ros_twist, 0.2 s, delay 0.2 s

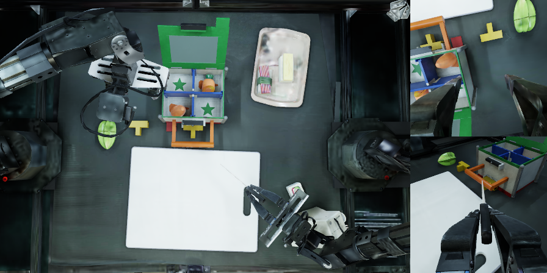R -89 -138 119, 63 75 -22, 77 -63 4, 10. L 139 125 177, -28 1 -96, 17 98 -4, 55. Camera -4 -6 856, 7 -2 -100, 0 -100 2

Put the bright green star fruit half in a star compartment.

right_twist: {linear: {x: 0.000, y: 0.000, z: 0.000}, angular: {x: 0.00, y: 0.00, z: 0.00}}
right_gripper: {position: 0.000}
left_twist: {linear: {x: -0.049, y: 0.155, z: -0.175}, angular: {x: 0.17, y: 0.82, z: 0.22}}
left_gripper: {position: 0.062}
